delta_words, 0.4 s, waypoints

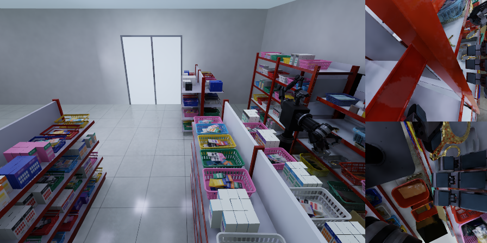R 1732 1168 1811, -33 94 -1, -39 -13 91, 9, tips -111 -70 126, -95 -94 120, -63 -100 116, -41 -119 110. L 1762 839 2493, 94 34 -8, -19 30 -94, 114, tips -112 41 144, -161 175 130, -136 196 130, -109 215 121. Camera 1437, 0 43 90, 100 0 0

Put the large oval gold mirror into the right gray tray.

R right 14 down 105 near 48 tipnear 8 cw 23 tipleft 7 close 1t500500500i500500500m500500500r500500500 L right 0t500500500i501499500m500500500r500500500
